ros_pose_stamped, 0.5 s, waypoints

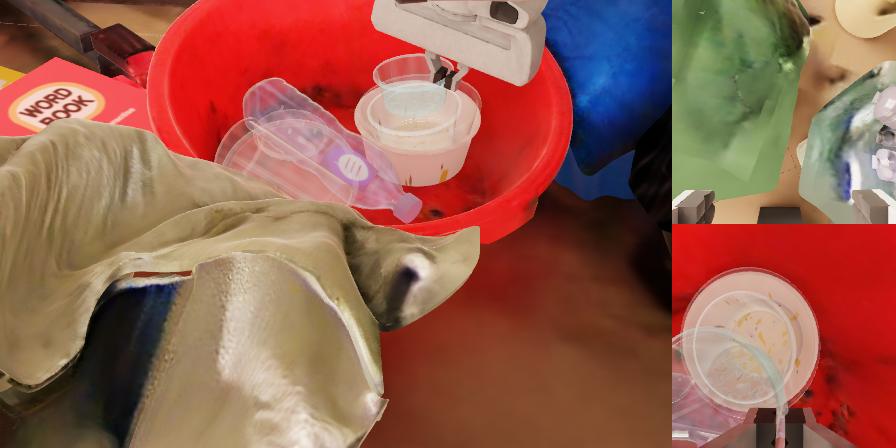R 512 -839 191, 9 2 -100, -100 -2 -9, 5. L 337 454 464, 4 -2 -100, 2 -100 3, 77. Camera 153 -4 781, 38 -63 -68, -85 -53 1
right_pose: {position: {x: 0.5124, y: -0.8392, z: 0.1914}, orientation: {x: -0.712, y: 0.701, z: -0.023, w: 0.038}}
right_gripper: {position: 0.0048}
left_pose: {position: {x: 0.3370, y: 0.4544, z: 0.4638}, orientation: {x: 1.000, y: 0.010, z: 0.021, w: 0.013}}
left_gripper: {position: 0.0774}

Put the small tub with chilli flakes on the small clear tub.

right_pose: {position: {x: 0.5209, y: -0.8561, z: 0.1551}, orientation: {x: -0.627, y: 0.778, z: -0.028, w: 0.025}}
right_gripper: {position: 0.0015}
left_gripper: {position: 0.0780}
